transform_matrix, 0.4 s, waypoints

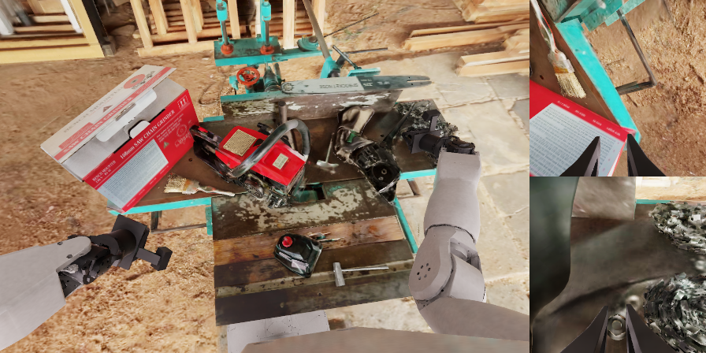R 680 -531 27, 81 15 -56, 13 -99 -8, 14. L 390 327 154, 46 -9 -88, -76 48 -44, 21. Base. Head -8 61. Camera 168 54 788, 47 -6 -88, -13 -99 0
right matrix: 0.567 0.128 0.814 0.680 0.008 -0.989 0.150 -0.531 0.824 -0.078 -0.562 0.027; gripper: 0.014
left matrix: -0.466 -0.757 0.458 0.390 -0.871 0.485 -0.086 0.327 -0.157 -0.439 -0.885 0.154; gripper: 0.021
base: 0.000 0.000 0.000
head: -0.141 1.070

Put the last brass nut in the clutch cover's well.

right matrix: 0.694 0.342 0.634 0.593 0.233 -0.939 0.251 -0.502 0.681 -0.027 -0.732 0.104; gripper: 0.000
left matrix: -0.466 -0.757 0.458 0.390 -0.871 0.485 -0.086 0.328 -0.157 -0.439 -0.885 0.154; gripper: 0.022
head: -0.141 1.072
